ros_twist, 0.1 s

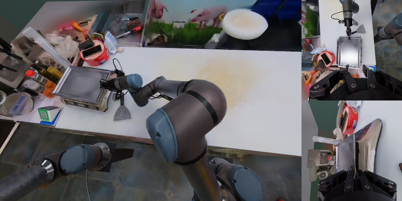R 416 396 125, 10 87 -49, -3 -49 -87, 9. L 329 605 430, 20 -2 -98, -98 8 -20, 51. Camera 78 -10 752, 39 11 -91, 12 -99 -7

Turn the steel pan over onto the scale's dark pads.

right_twist: {linear: {x: 0.000, y: 0.000, z: 0.000}, angular: {x: 0.00, y: 0.00, z: 0.00}}
right_gripper: {position: 0.000}
left_twist: {linear: {x: 0.000, y: 0.000, z: 0.000}, angular: {x: 0.00, y: 0.00, z: 0.00}}
left_gripper: {position: 0.050}
